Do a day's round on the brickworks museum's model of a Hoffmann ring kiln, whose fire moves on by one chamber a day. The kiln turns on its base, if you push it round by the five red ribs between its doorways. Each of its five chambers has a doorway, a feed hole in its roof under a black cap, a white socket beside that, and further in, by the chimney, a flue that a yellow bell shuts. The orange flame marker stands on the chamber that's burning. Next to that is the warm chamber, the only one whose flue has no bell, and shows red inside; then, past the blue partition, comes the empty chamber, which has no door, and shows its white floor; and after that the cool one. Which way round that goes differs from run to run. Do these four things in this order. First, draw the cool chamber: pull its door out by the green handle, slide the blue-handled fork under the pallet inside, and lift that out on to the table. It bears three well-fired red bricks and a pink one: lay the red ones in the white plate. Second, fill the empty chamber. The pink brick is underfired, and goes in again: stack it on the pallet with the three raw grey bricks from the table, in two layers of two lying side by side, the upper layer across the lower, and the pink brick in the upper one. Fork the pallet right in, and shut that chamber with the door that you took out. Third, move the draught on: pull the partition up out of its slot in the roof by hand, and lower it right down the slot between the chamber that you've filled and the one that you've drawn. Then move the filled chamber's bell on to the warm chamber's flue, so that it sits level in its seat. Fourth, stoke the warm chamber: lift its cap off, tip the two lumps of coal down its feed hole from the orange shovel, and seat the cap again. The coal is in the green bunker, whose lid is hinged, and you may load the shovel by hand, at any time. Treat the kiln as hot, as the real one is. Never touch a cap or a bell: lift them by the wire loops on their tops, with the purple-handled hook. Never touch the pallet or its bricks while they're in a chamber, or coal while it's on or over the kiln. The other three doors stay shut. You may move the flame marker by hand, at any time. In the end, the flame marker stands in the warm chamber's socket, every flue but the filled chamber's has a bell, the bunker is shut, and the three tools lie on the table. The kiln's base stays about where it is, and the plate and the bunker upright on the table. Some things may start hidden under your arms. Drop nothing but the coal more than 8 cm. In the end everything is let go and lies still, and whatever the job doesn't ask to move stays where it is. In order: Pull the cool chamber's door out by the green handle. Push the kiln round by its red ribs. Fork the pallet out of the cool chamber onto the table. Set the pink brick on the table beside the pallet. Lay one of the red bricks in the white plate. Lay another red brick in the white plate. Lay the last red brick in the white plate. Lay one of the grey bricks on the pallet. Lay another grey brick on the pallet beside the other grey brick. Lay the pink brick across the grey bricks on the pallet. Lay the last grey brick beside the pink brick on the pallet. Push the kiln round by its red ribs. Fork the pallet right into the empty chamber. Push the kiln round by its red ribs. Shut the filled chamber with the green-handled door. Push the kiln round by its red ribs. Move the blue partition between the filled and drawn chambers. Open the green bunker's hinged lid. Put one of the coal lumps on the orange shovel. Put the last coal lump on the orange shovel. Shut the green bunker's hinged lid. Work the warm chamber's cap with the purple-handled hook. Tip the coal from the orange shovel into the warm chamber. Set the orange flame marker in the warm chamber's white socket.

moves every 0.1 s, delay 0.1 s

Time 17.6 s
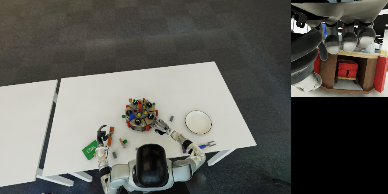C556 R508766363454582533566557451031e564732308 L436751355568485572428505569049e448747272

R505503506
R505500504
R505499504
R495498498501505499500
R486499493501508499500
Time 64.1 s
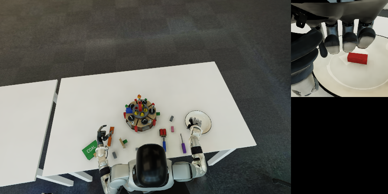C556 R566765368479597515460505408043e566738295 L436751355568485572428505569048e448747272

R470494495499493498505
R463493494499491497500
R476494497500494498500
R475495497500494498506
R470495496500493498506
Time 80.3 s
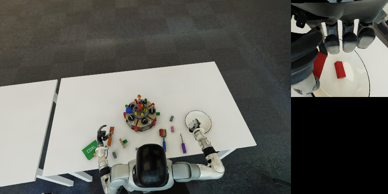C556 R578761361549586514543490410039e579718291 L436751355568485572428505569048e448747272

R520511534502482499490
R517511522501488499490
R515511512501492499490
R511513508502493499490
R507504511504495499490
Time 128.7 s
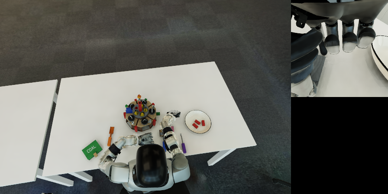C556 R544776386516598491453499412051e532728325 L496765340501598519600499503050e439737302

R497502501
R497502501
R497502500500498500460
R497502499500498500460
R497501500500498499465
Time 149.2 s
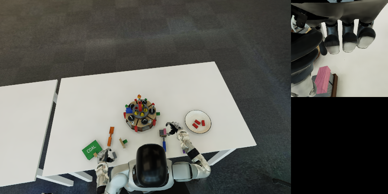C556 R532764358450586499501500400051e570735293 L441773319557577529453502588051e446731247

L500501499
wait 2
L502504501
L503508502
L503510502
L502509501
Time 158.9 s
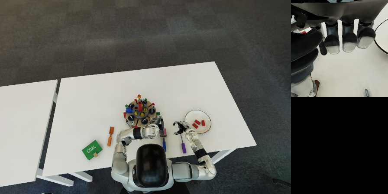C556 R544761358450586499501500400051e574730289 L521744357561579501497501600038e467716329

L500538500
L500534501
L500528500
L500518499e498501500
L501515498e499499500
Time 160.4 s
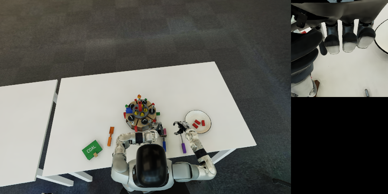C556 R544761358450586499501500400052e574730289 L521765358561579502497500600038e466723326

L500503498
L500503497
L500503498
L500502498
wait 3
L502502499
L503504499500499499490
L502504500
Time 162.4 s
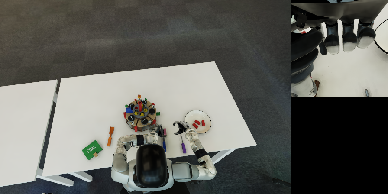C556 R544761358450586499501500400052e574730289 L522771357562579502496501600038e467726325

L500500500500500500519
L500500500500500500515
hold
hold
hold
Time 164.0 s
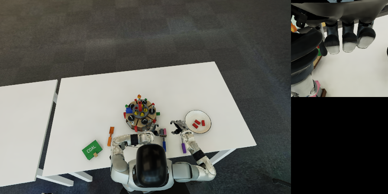C556 R534755359461590517510523403045e573732290 L511764355570571508489500599050e454726321

R472490503513496492500 L483480484503496483500
R475493503512497493495 L483480484503497484500
R473494504511497493495 L478481482503496484500
R470493505512496493500 L473481480504495485500
R470496505512496492500 L475478480505496483500
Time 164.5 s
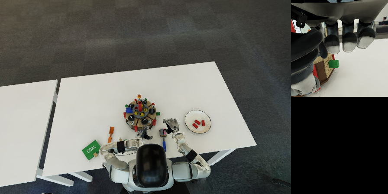C556 R523751361467589531516538409039e568736294 L500759348581557516480500598050e439728312

R470499506513496491500 L474478480505496483500
R473501507512497492500 L475480482504495484500
R474507510514496490500 L489483489504498488500
R474510514516495489500 L500489495503501493500
R476515516513496490500 L503494498502501497500
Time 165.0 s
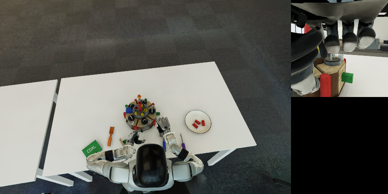C556 R512752365475585547526553419039e561740300 L491753342588540524474499596050e428724300

R480517515509497493500 L501498498
R485517514505498496500 L500499497
R488516513503498497500 L500500497
R490512510
R491510507
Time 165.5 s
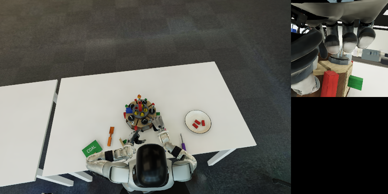C556 R506759372480582553530557424039e554743304 L492752342589540524474499597050e428724300

R492505503
R493502500
R493500499
R492499499
R500499509500493500500
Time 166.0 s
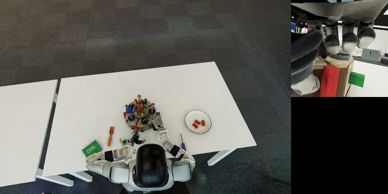C556 R506760373480582553531557424039e553742306 L491752342589539525474499596050e428724300

R507498518500489500500
R509499516500491500500
R508499516500493502500
R508499517500494501500 Le500496504
R510498519500494501500 Le500495504
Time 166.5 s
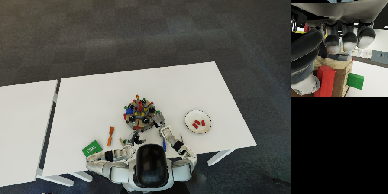C556 R509760379473582550541557429039e555738309 L491752342588540525474498596050e428724300

R508498515500495501500
R506498512500496501500
R505498511500497500500
R505498511500498500500
R505498511500498500500
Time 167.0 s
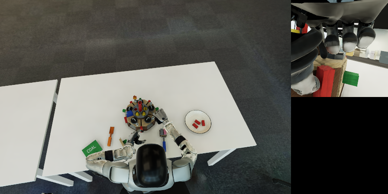C556 R511760384470583548546557432039e555735314 L491753341589540524474499597050e427723300

R504498511501498501500
R504498511501498501500
R503498508
R501498505
R500498503
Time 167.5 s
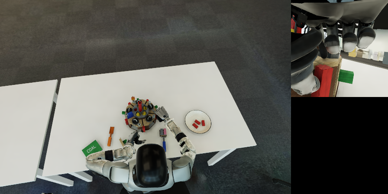C556 R512761387468582547548557433039e554733316 L492752342589539524474499597050e427723301

R500497502
R499497502
R499497502
R499497502
R500498502
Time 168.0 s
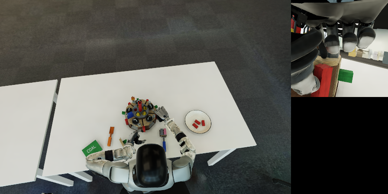C556 R512760387468582547547557433039e554733317 L492752342589540524474499597050e427723301

R500498501
hold
hold
hold
R508489495
R517479490
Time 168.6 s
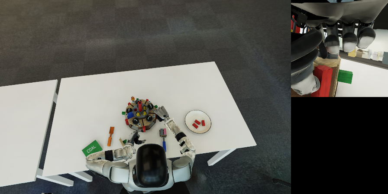C556 R513759387468582548547557433039e555733315 L491752342589540524474499597050e427723301

R516479486498505503500
R509484485497510506500
R506490482496516508500
R509492481496519508500
R508494478497521509500
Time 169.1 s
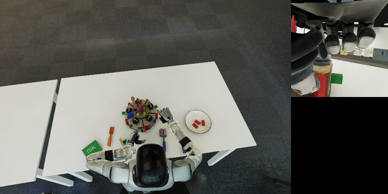C556 R519754380470582548531556423039e561735308 L491752342589540524474499597050e427723301

R507496477497521508500
R504500478498521508500
R503504479497521507500
R498511485497521506500
R494516489496520506500
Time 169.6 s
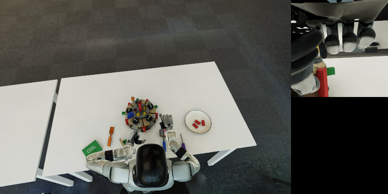C556 R519755372475581553493553415039e555744300 L491752342589540524474499597050e427723301

R491521497497517505500
R489526502496514503500
R487524506498508500500
R488522508499503498500
R490519506
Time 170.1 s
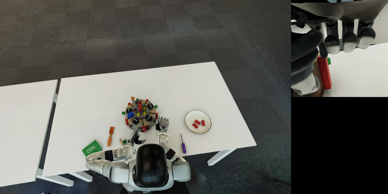C556 R515763374480582554477550416039e544748300 L491752342589540524474499597050e427723301

R490516504
R493510501
R495506498
R496503497
R495502497
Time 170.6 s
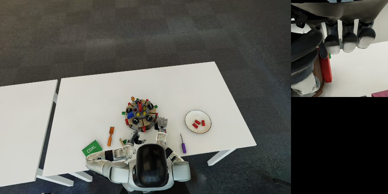C556 R514766376480582554477550416039e543747302 L491752342589540524474499597050e427723301

R499502506500491499500
R503502516500483498500
R505502523500478499500
R503503523499478500500
R501503514498485501500
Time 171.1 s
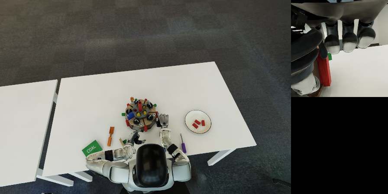C556 R516766383472582550496551414039e547744306 L491752342589540524474499597050e427723301

R499504512498487501500
R498503513499487501500
R500503514499487501500
R500502509499490501500
R500503507499492501500
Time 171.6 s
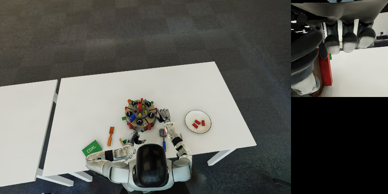C556 R516766389463582543512550414039e549738314 L491752342589540524474499597050e427723301

R500503506499493500500
R500503507499494500500
R500502507499494500500
R500503507499494500500
R500503505499494501500
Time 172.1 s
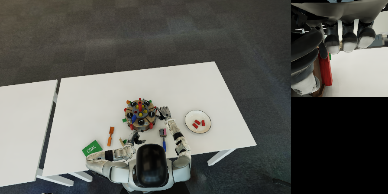C556 R516766393459582539520550416039e547734319 L491752342589540524474499597050e427723301

R500502502499497501500
R501503499
R500502499
R500502499
R500502499
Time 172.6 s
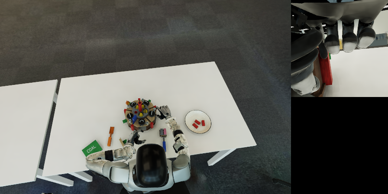C556 R516766394457582538521550416039e544731322 L491752342589540524474499597050e427723301

hold
hold
hold
hold
R510490498
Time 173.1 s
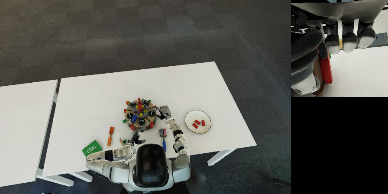C556 R517766393457582537522549416039e547731321 L491752342589540524474499597050e427723301

R519479497
R516478495502495496500
R508481495503490493500
R504491486503485489500
R503496479503483487500
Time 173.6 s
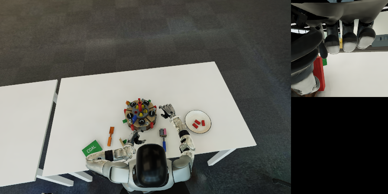C556 R523760391461585535533549419039e555730318 L491752342589540524474499597050e427723301

R499498469504482487500
R498501464504482486500
R497500460504483487500
R497499460504483488500
R499498470504488491500
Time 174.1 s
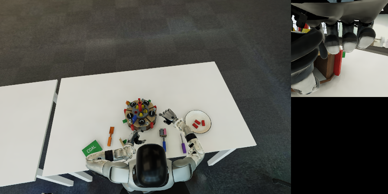C556 R524761375470591530562542434038e565728311 L491752342589540524474499597051e427723301

R499499470504489492500
R499501466504489491500
R501501469504490491500
R499500469504489491500
R500502466504489491500
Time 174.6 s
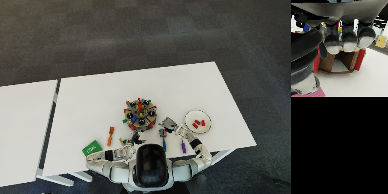C556 R524762360477593529578535449038e573726302 L491752342589540524474499597051e427723301

R502503468503490491500
R501502470504489491500
R500502473504490492500
R501504474504491492500
R501503482504494494500
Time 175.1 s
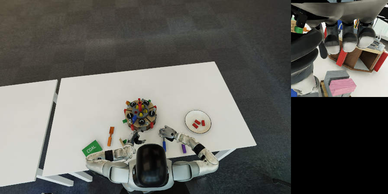C556 R524764345485595529590525465038e577722296 L491752342589540524474499597051e427723301

R502503486503494495500
R502503489503495495500
R503503489502495495500
R502503490502496496500
R503503492501497497500
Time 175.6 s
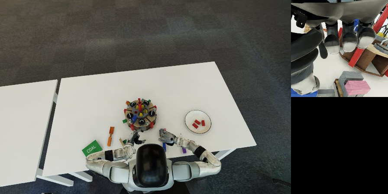C556 R524765340488595530594520474038e578720294 L491752342589540524474499597051e427723301

R503504492501497497500
R503503493501498496500
R502504492501497496500
R503503495501499497500
R504502498
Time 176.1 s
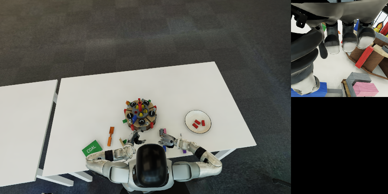C556 R524766337490595531596517478038e579719293 L491752342589540524474499597051e427723301

R504501500
R503501501
R503501501
R503501501
R502500501
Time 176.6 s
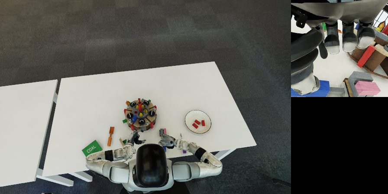C556 R524766336491595531596516478038e579719292 L491752342589540524474499597051e427723301

R502500502
hold
hold
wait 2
R501505493501495496500
R500508486502490491500
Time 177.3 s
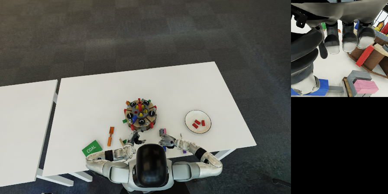C556 R525766336492594532596516478038e579719292 L491752342589540524474499597051e427723301

R499513483502486488500
R498516483502485489500
R499513489501489492500
R499512493500493495500
R499511497500496497500
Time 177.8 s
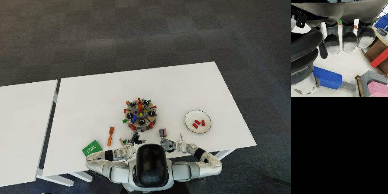C556 R525771331500594535600502495038e578720293 L491752342589540524474499597051e427723301

R499511499500497498500
R500510499500497498500
R499509500
R499509500
R499507499
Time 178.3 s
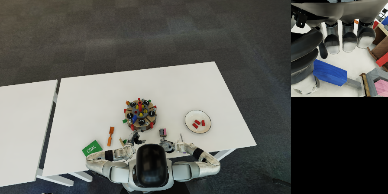C556 R525776332501594535600500498038e577722294 L491752342589540524474499597051e427723301

R499505499
R499505499
R498504499
R498502499
R499501498499500501464
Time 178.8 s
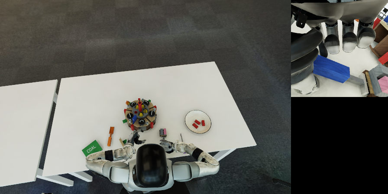C556 R525777332501594535600500498027e577723294 L491752342589540524474499597051e427723301

R498501498499500501464
R498500498499500501487
R498500499500499500487
R499500499500499500487
hold
hold
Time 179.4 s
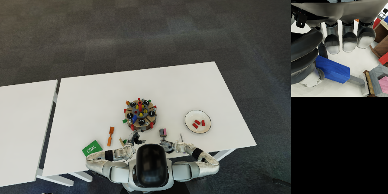C556 R525777332501594535600500498017e577723294 L491752342589540524474499597051e426722299

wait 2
R499499500 L485499501500499498500
R499498502501500500490 L470497502500499496500
R500497503 L461495504502498495500
R500497504 L476492504503499495500
R500495504503501500490 L477494505502500494500
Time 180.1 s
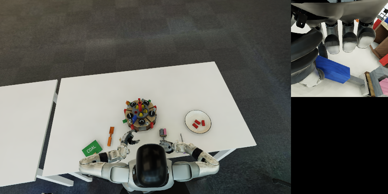C556 R524777332501594535600500499017e577723294 L480752342589537527471500596051e422715293

R500494503503501500490 L470496506502499494500
R500492503504501500490 L459498508502498495500
R501494503504501500490 L473496506503499495500
R501491503503501500490 L472498507502499495500
R501489504503501500490 L467500508502498495500
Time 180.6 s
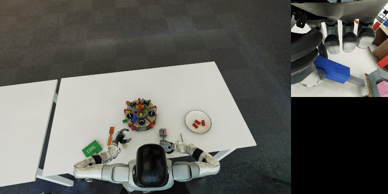C556 R524775332501593538600499499017e578722294 L468752344591530529469501595051e420708288

R500486504 L457501510502497495500
R499489503 L468500508501497496500
R495489502 L467500509502497496500
R491488502501500501490 L463502511502496495500
R488486501 L455504513502495494500
